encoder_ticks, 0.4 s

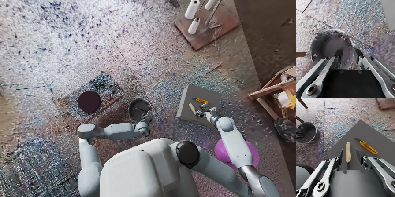R joints -154 50 85 117 49 -19 -25, 169 -507 300, 52 8 -85, 14 -99 -1, 42. L joints 15 -76 80 -102 -90 26 -62, 273 -138 155, 37 -29 -88, -76 -64 -11, 31. Camera 158 -92 1418, 19 -7 -98, -35 -94 0
293,2619,3016,3376,2604,1830,1769,42,2217,1181,2960,887,1024,2341,1339,31

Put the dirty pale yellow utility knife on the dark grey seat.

298,2633,3035,3389,2599,1812,1753,42,2217,1181,2960,887,1024,2341,1339,32
